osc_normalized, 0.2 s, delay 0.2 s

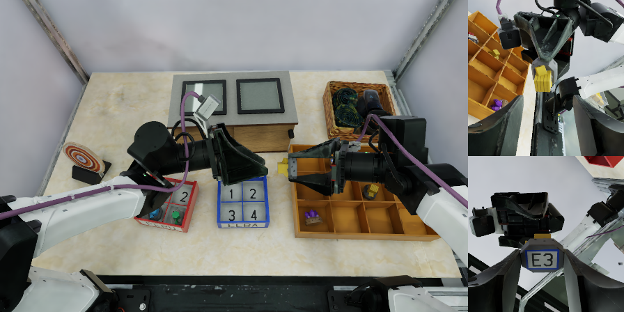R 242 -116 236, 28 89 -37, -73 -5 -68, 42. L 244 -44 251, 13 -99 10, -71 -2 70, 53. Camera -5 -5 709, 50 2 -87, 0 -100 -2

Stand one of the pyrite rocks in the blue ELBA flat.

[0.001, -0.003, -0.002, -0.005, 0.005, -0.001, 0.29, -0.004, 0.002, 0.000, 0.000, 0.000, 0.000, -0.25]
